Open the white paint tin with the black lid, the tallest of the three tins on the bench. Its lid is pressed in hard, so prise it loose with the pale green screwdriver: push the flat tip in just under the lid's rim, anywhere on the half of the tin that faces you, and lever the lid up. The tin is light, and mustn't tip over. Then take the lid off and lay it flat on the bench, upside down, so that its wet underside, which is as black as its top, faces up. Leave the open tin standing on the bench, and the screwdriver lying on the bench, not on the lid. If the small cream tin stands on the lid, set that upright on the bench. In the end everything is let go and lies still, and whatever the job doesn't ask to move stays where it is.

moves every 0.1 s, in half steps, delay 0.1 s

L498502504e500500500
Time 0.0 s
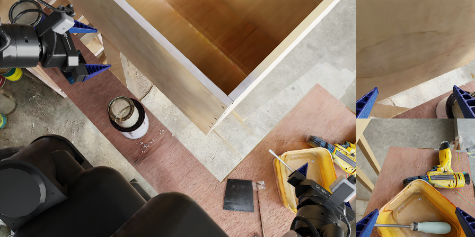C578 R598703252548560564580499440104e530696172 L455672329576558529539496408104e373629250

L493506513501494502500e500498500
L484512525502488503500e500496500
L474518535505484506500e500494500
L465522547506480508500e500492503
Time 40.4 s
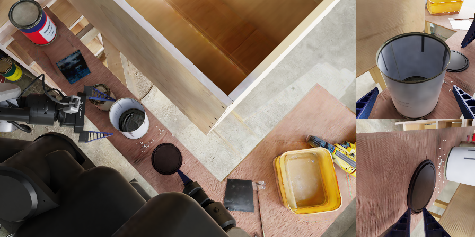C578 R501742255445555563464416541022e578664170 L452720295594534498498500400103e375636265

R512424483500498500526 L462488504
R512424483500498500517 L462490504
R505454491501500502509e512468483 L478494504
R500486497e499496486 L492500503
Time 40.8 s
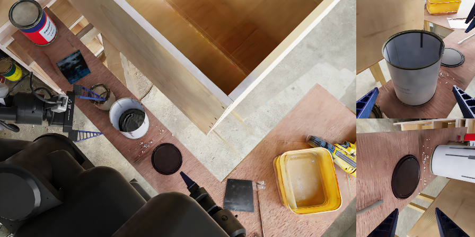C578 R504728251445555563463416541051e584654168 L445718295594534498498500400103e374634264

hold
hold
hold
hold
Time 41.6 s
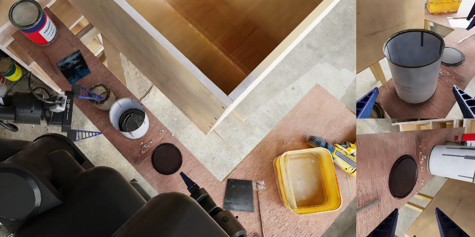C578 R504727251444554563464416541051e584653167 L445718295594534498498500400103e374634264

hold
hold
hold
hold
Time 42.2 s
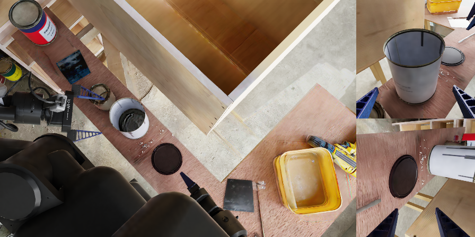C578 R504728251444554563464416541051e584653167 L445718295594534498498500400103e374634264

done
